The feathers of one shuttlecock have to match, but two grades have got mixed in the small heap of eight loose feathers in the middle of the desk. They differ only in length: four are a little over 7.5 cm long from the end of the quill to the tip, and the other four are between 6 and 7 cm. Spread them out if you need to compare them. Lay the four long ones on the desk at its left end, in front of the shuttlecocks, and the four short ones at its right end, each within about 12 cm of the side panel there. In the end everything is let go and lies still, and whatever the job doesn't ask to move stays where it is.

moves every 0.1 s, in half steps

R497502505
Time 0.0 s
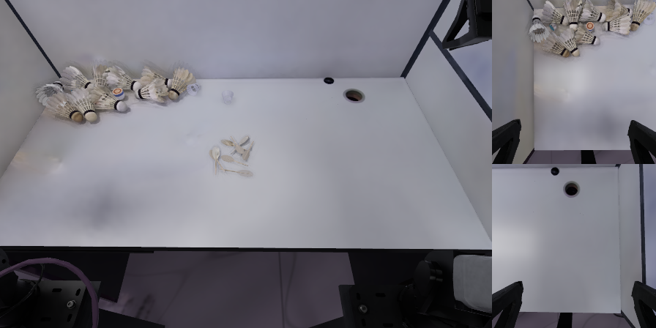C556 R577550330499590543600502499090 L404549331501589545600501496090

R488510516497502505500
R477522532491504509500
R457538551488508514500
R438548569484510517500
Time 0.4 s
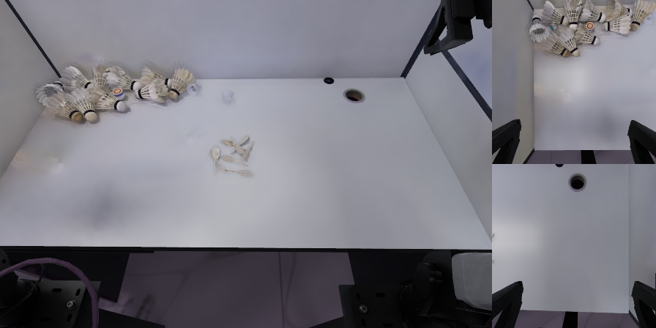C556 R572556334495593536600506498090 L404549331501589545600501496090

R419554580485516519500
R404564582483522519500
R387574581480526517500
R370584573478530514500
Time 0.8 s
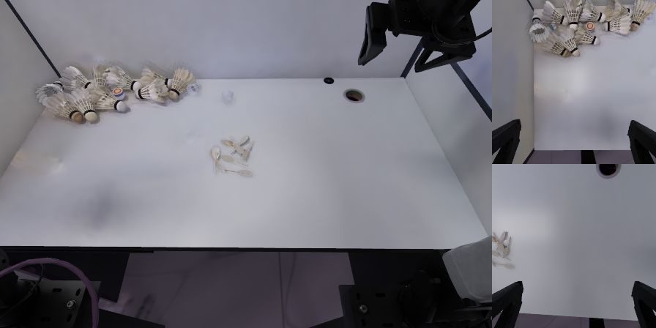C556 R558567343488596524599513494090 L404549331501589545600501496090

R356596563477532510500
R349604546477534506500
R349610528478536501500
R352610511481536497500
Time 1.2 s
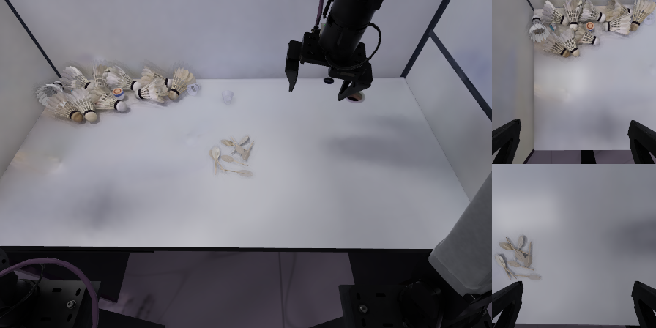C556 R533587349488599507598513483090 L404549331501589545600501496090

R360608496485534494500
R372602484487534492500
R391592479490532489500
R411578478492528489500
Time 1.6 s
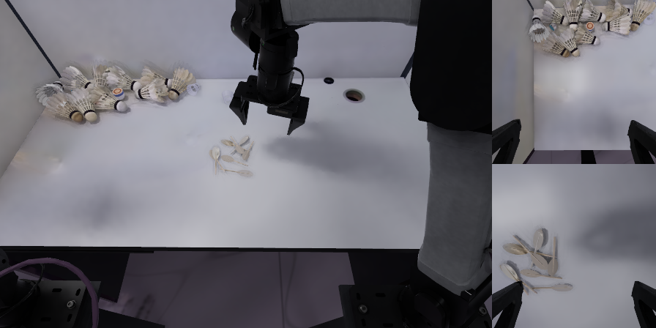C556 R509607345494600496595505471090 L404549331501589545600501496090

R436560482496524490500
R460536490499520492500
R482516499501514494500
R495504505503510495500
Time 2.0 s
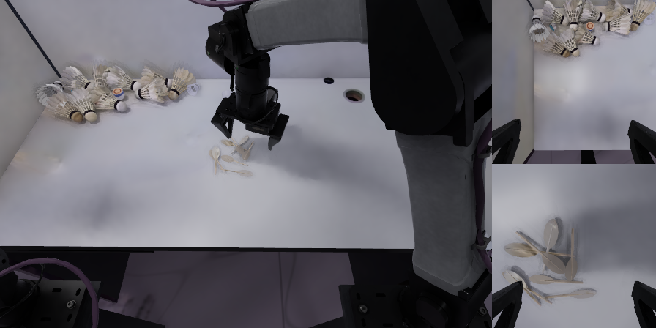C556 R502614342495600495593503464090 L404549331501589545600501496090

R501500506503506495500
R503500504501504496500
hold
hold
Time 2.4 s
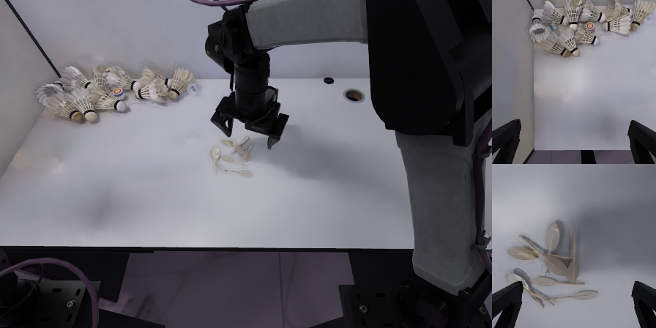C556 R502614343495600496593503462090 L404549331501589545600501496090

hold
hold
R503504495
R501504494
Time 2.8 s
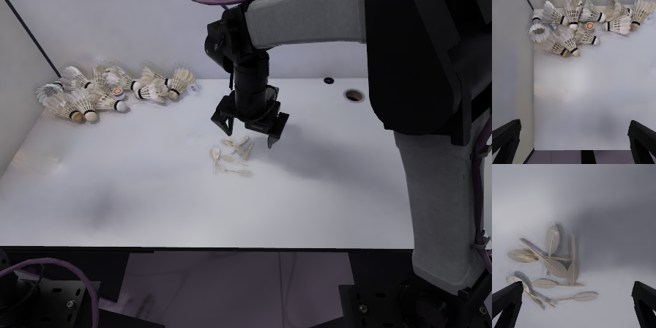C556 R502614344497600497592502462090 L404549331501589545600501496090

R499502496
hold
hold
hold
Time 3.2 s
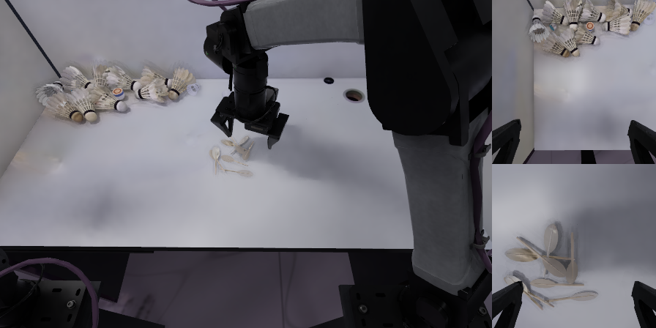C556 R502614343497600496592501462090 L404549331501589545600501496090

hold
R501508504500500500460
R502514510500502500460
R502524516500502500460
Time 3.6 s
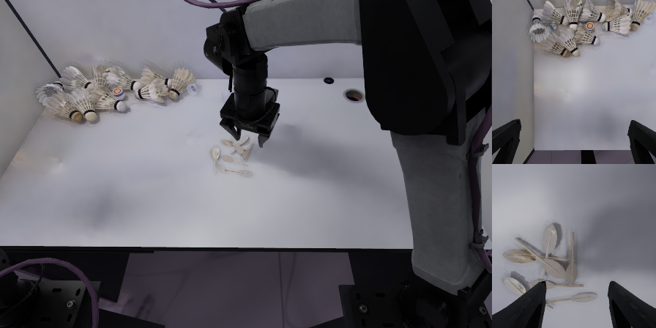C556 R502615343498600495592500462046 L404549331501589545600501496090

R504530524502504502468
R504528526502504502478
R504526526505504503493
R506524523505504503500
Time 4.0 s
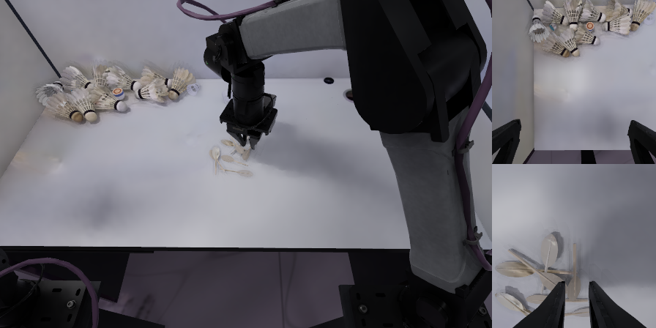C556 R502619344498600495592500461019 L404549331501589545600501496090

R505524521505504503500
R506526513
R507530507
R509530505
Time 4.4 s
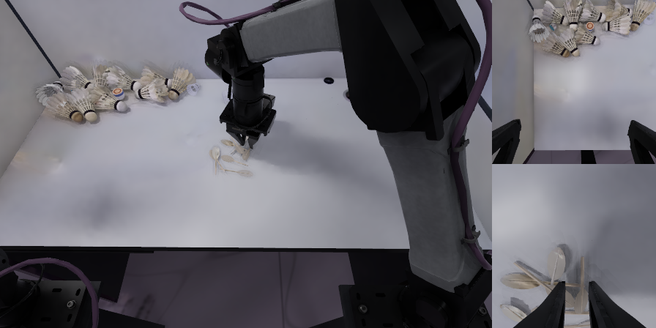C556 R501622346497600497592502461018 L404549331501589545600501496090

R511530502
R511524502
R512518500
R512514500
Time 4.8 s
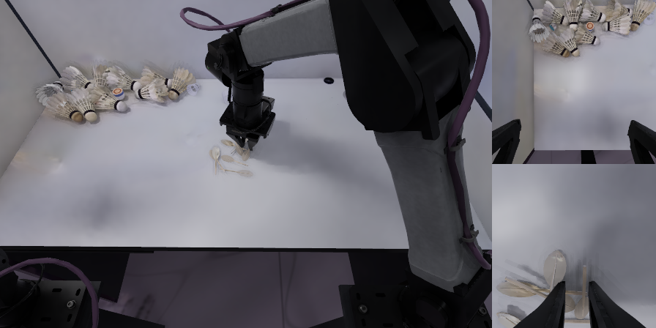C556 R501624347497600497592502461018 L404549331501589545600501496090

R512512500
R512512500
R512512500
R512512498498502498482
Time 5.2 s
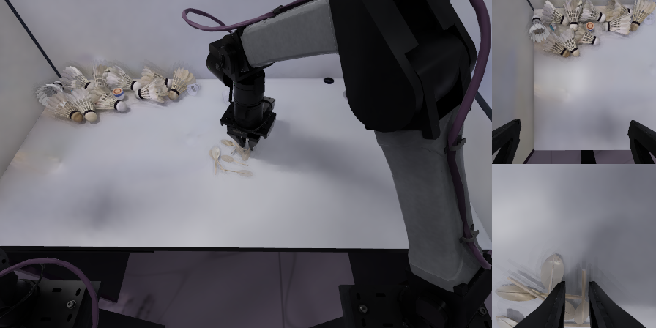C556 R502624347497600497592502460012 L404549331501589545600501496090

R510508496498500498482
R507508495498500498495
R505508495
R505508495
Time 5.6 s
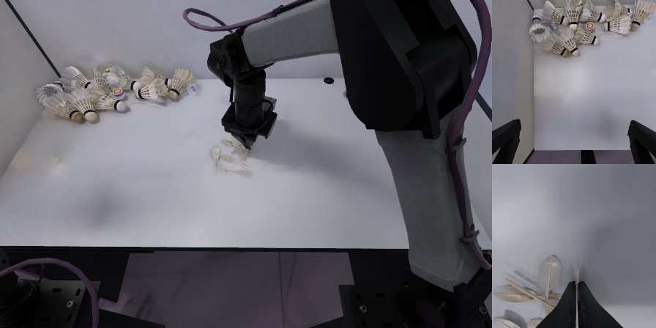C556 R502624347497600497592502460001 L404549331501589545600501496090

R505508495
R507494495
R505480495
R517458495
R528436496
R526438496
R512440502
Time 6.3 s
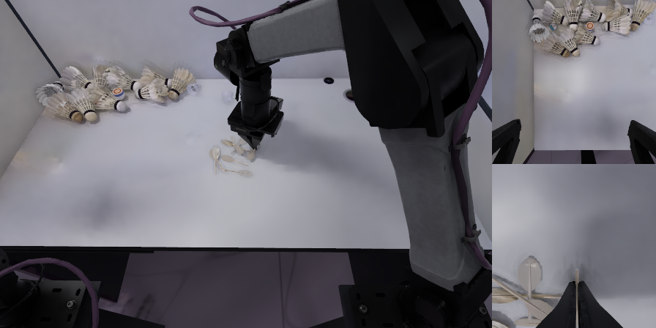C556 R506623346499600493591498458001 L404549331501589545600501496090

R499446504507496505500
R495452505507494505500
R493454505507494505500
R493454505507496505500
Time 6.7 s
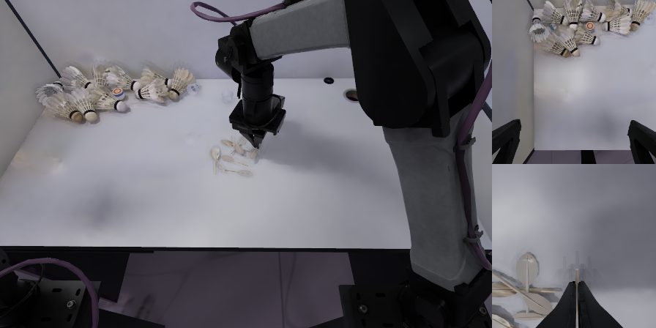C556 R507621346499600493591498459001 L404549331501589545600501496090

R491460507507496505500
R491472507507498505500
R493486507
R495496505
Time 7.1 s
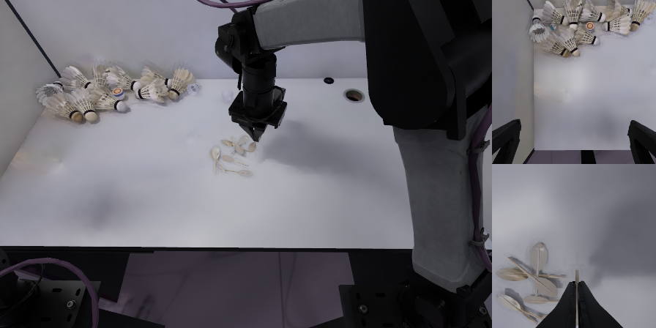C556 R506616346498600496591501460001 L404549331501589545600501496090

R497500505
R497502505
hold
hold
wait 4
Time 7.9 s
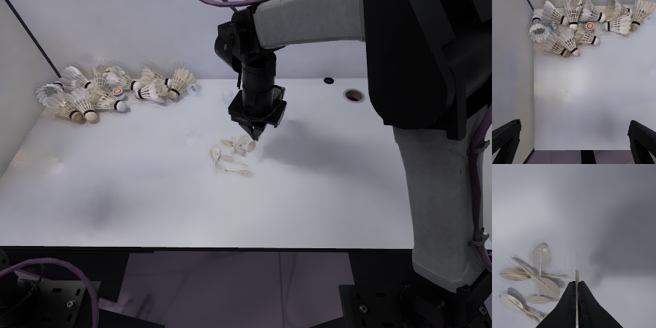C556 R506616347497600497591501460001 L404549331501589545600501496090

hold
hold
hold
R528502498498492500500 L524518498496498501460
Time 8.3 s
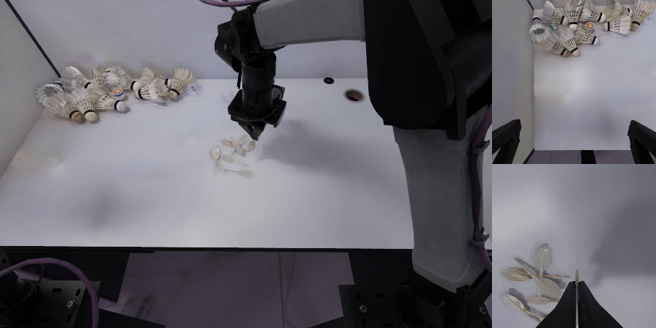C556 R506616347497600497592502460001 L404549331501589545600501496080

R554504498498484500500 L548536496492498499460
R554504494498484498500 L544536495492498499460
R566496496498480500500 L542534495494492501462
R566490498502474502500 L544532497496488503472
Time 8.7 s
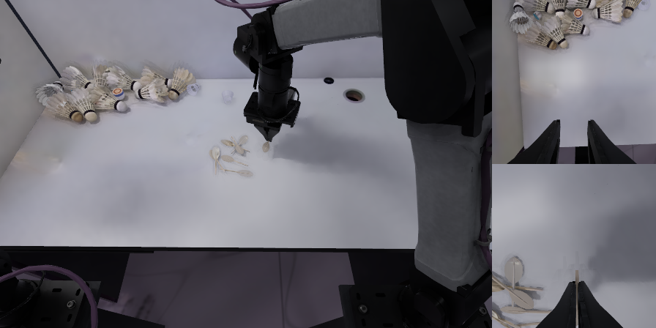C556 R514617347498600495594500466001 L413556330503592539600500493018

R576492494502470502500 L558542495494488501490
R582492493500468502500 L562546494492488501500
R583494497502466502500 L556546497492484501500
R580498495500466502500 L557548499492484501500
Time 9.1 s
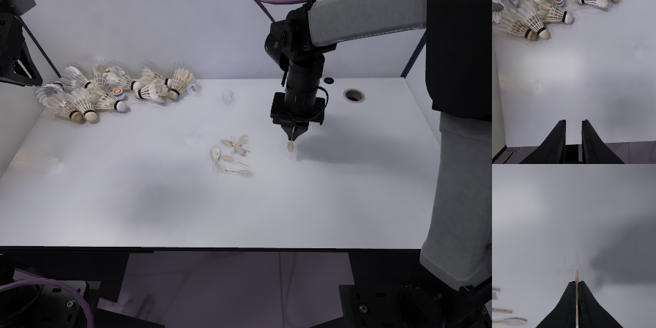C556 R528617346498600495598501478001 L425564328503594534600500492013

R580498493500464502500 L557552501490482502500
R580498493500464502500 L557556501490482502500
R580498491502464502500 L559554501490484502500
R578498492502464502500 L559554499490484502500
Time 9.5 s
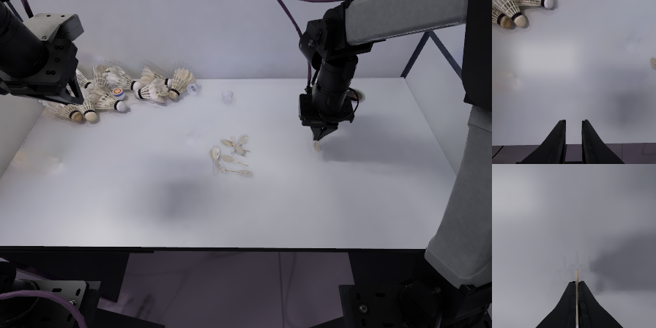C556 R540617346498600495599501490001 L435571328501596528600500494013

R578498492502462502500 L561554499490484502500
R578498494500462502500 L559554499490486502500
R580498491500462500500 L561556499488486502500
R580500491500462500500 L561556499488486502500
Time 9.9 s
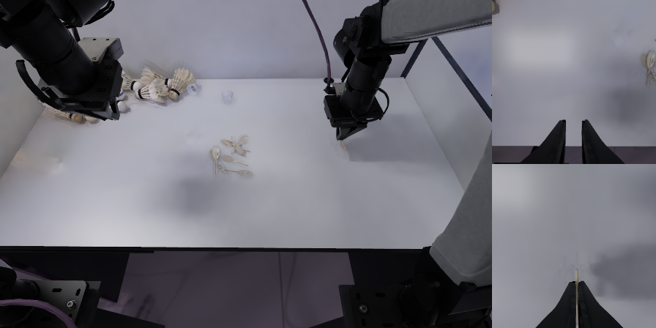C556 R555617346498600495600502506001 L447581327500598520600500497013

R577500488500462500500 L560556497488486502500
R577500488500462500500 L562554494488486500500
R579498488500462500500 L564554496488488500500
R577498488500464502500 L566552496488488500500
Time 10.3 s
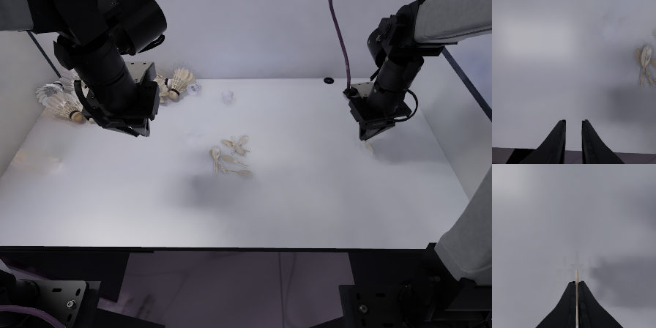C556 R566617346499600494598502519001 L456590326498599514600502500013

R577500488500464502500 L572550497489488498500
R577500488498462502500 L575544498489488496500
R573500490498462502500 L574542496489490496500
R560506493498466502500 L572542497489490496500
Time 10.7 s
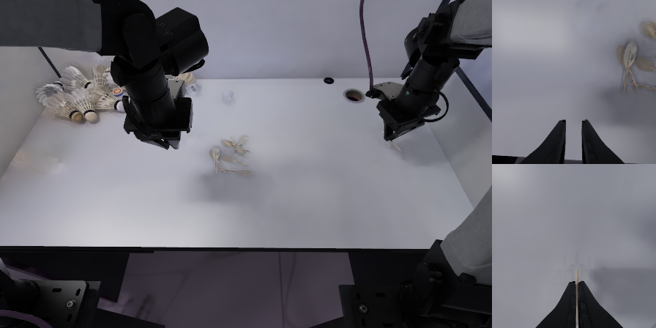C556 R582617345500600496594502534001 L469600326498600508600501502013

R544512495498470502500 L566540494488490498500
R529520493496476503500 L556536493489490498500
R523526494496480503500 L548528494489492498500
R517524495496486503500 L534520495492494499500
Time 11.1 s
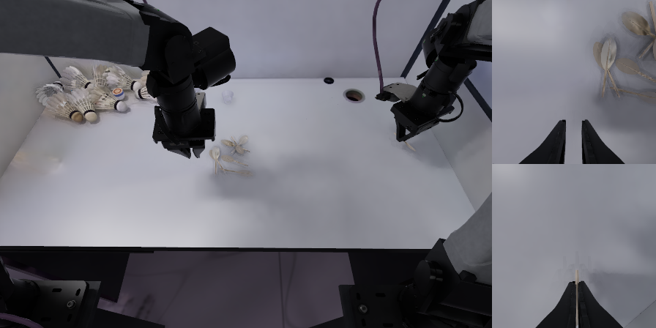C556 R587617344501600496590501543001 L477605326499600503600501504013

R512526496496490503500 L528514496492494499500
R505528495496494503500 L523512494494494501500
R501530494494496503500 L519512493494496501500
R501532492494498503500 L519512491494496501500
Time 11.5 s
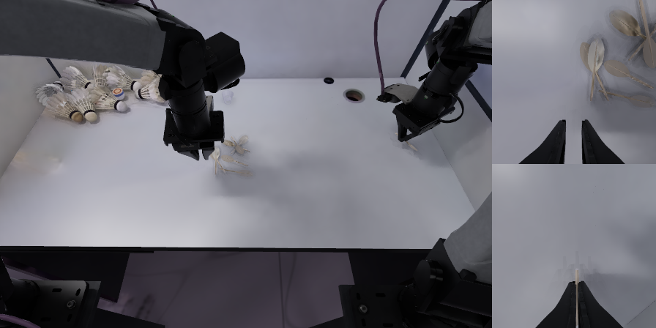C556 R589619345501600497588500547001 L481608326501600502600499506013

R500532488494498503500 L517512491492496501500
R502532488494498503500 L517512493492496503500
R500532486493498505500 L517512493492496503500
R499532482491498506500 L511510490494498503500
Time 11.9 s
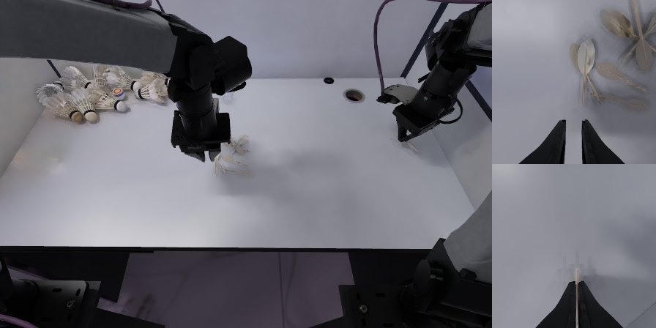C556 R590620346502600498588499547001 L484610326501600501600499507013

R497530480491500506500 L504506489494498503500
R495524481493500505500 L501502492494498503500
R493522481493500505500 L499502492495498505500
R493522481493500505500 L499502492495498505500
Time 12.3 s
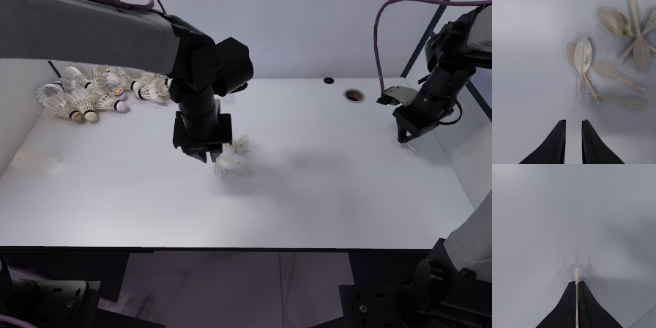C556 R591621346502600498588500548001 L484610326501600500600499507013

R493522481491500506500 L497502492495498505500
R493520483493500505500 L494502491495498505500
R494514489495500505500 L494502489
R495508493 L497500492
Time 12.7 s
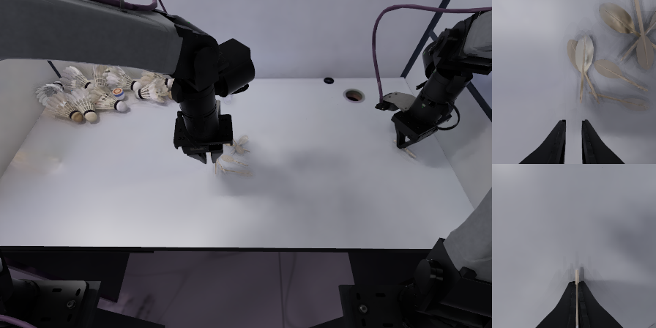C556 R590623344501600495588502548001 L484610326500600499600500507013

R496502499 L497500496
hold
hold
hold
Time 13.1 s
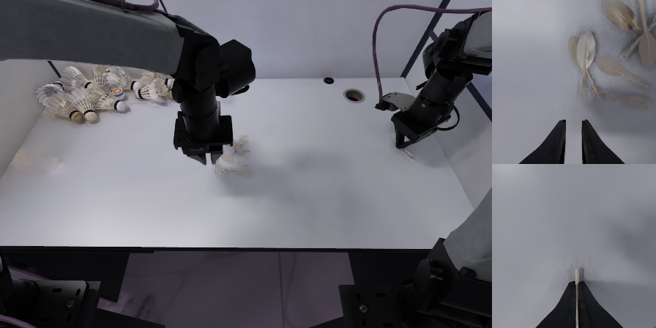C556 R590623344500600495588503548001 L484610325499600498600501507013

hold
hold
R500500500500500498514 L504514499502502500505
R500500500500500498513 L508528499502504500505
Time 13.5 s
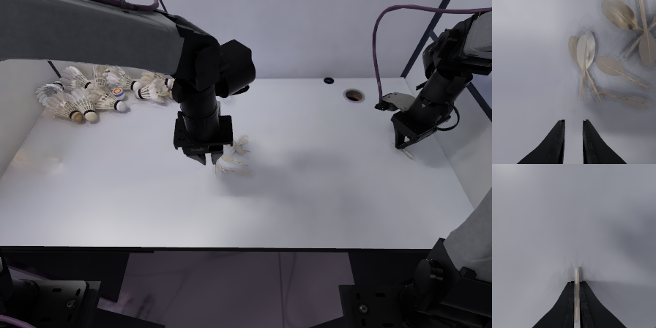C556 R590623344499600495588503548009 L484610325499600498600501507016

R500494500500500498509 L510542498
R500488500 L510554496500506500500
R500480500 L507554495
R500474502 L506548497
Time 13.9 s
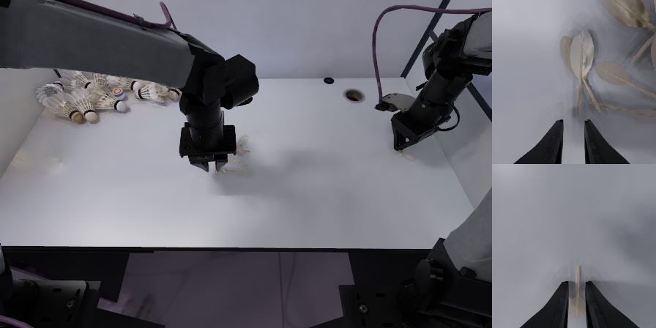C556 R590623343499600494588504548013 L485617324498600497600502506017

R499464504 L506540499
R497454509 L504534499
R492448513 L504524499
R484444515508502497500 L502518498
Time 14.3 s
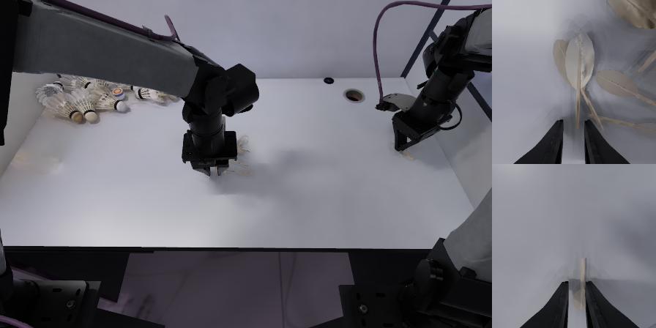C556 R589622342498600491588506547013 L486621325499600498600501506017

R472446517508500497500 L502512498
R464450518510502496500 L499510496
R461456520510502496500 L499510494
R460460518510504496500 L499512494
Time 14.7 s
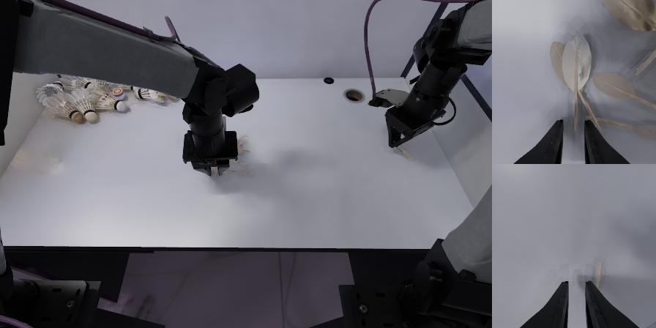C556 R584619343499600491587505549013 L486621325499600498600501506017

R464464518508504497500 L499510494500504500482
R466466515508504497500 L499510496500504500482
R470466515508504497500 L495496495500502500495
R472466517510504496500 L495482495
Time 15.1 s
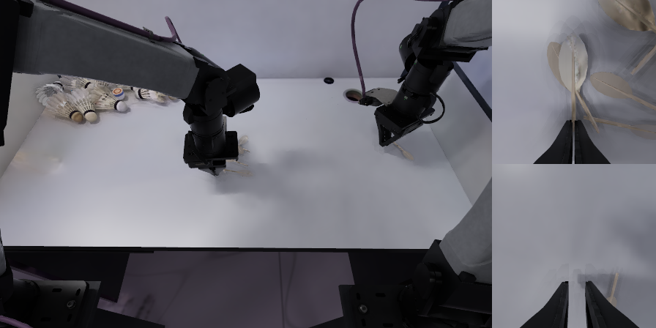C556 R579619343499600490587506549013 L486621325500600499600500506001

R482466515510504496500 L495482495
R488466514510504496500 L489474496
R492466513510504498500 L487466496
R492466513510504498500 L483462497
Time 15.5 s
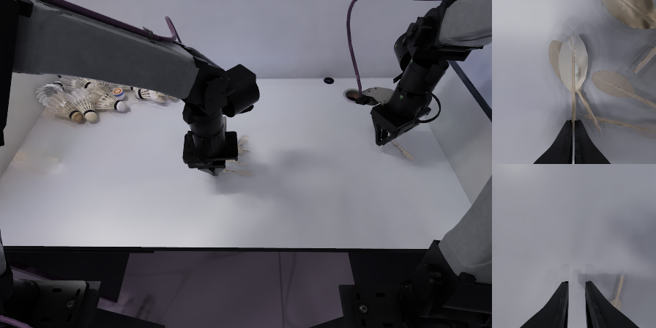C556 R577619343499600491587505548013 L486621325499600498600501506001

R490466514510502498500 L484456499
R490468514508502499500 L486452502
R488468512508502499500 L486452502
R490468514508502499500 L486452504
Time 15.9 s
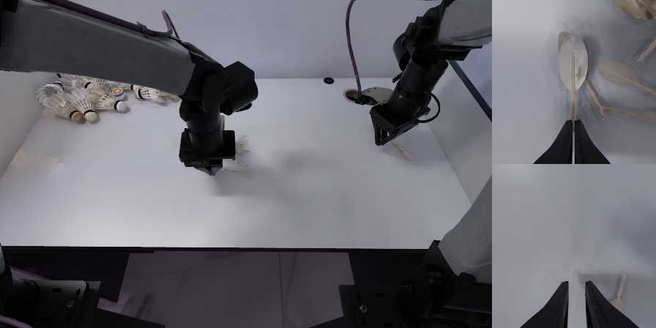C556 R577619343499600490588505548013 L485618323498600497600502504001

R490468514510502498500 L487456506
R492468515510502498500 L489462508
R492468515510502498500 L491466507
R492468515510502498500 L493468507
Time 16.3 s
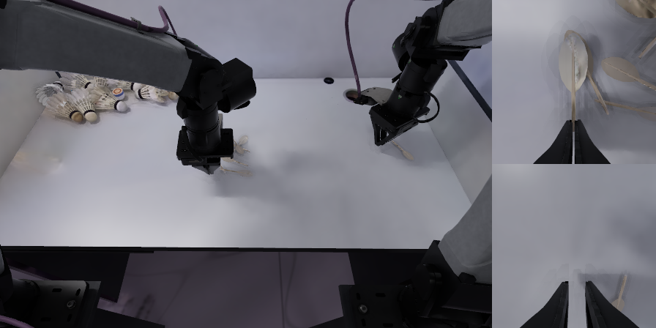C556 R576618343499600490588505548013 L484617323498600497600502504001

R492468515510502498500 L493468509
R494470515510502498500 L495468509
R498480512506502499500 L495472509
R501490506 L499482504
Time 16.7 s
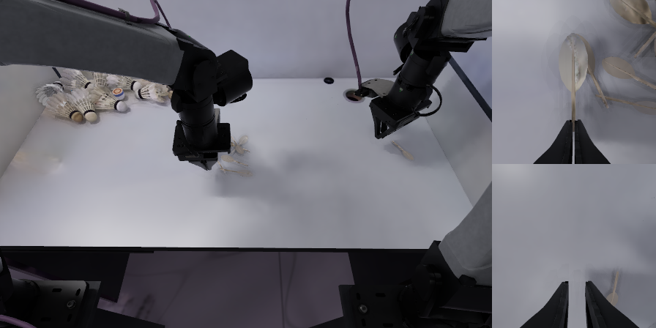C556 R576615345500600495588503547013 L483614324499600498600501505001

R500500500 L500492502
R500504498
hold
L505500503
L505500503
L505500503
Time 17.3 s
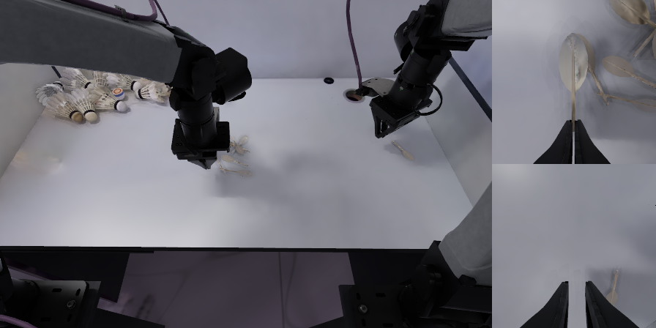C556 R576614345500600495588503547013 L483613324500600498600500505001

L503500504
hold
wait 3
R479502497500494500505 L470504503498506500499
R456502493500488498505 L440504505498512500499
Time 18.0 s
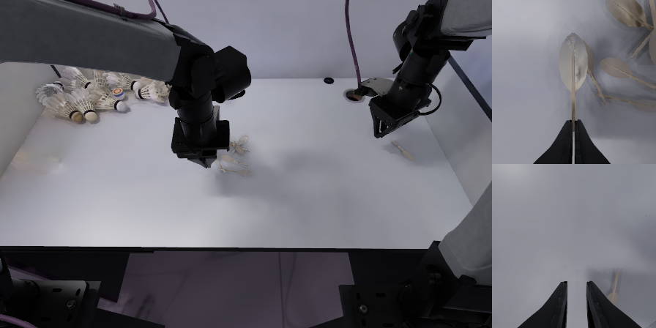C556 R574614345500600495588503548016 L481613325500600498600500504001

R456504493500490498500 L440504503500510502499
R451502487500490500500 L432500503502514500499
R453502483500490500500 L432498505504518497499
R442500481500488500500 L419502503502522500499
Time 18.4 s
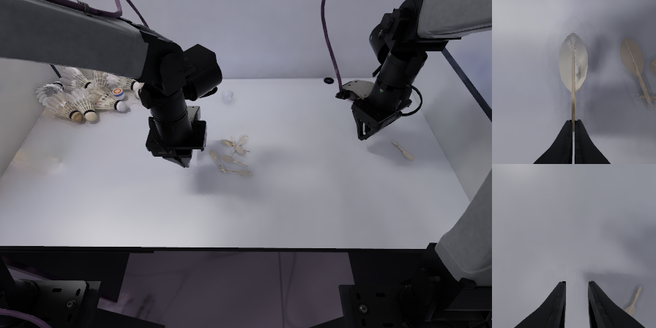C556 R565615344500600493583504555018 L469613325499600497600501499001

R432496482502486500500 L410502508502522500499
R431494485504488499500 L412504508504524499499
R435492486504488499500 L414504506504526499499
R437494486504488499500 L414504506504526499499
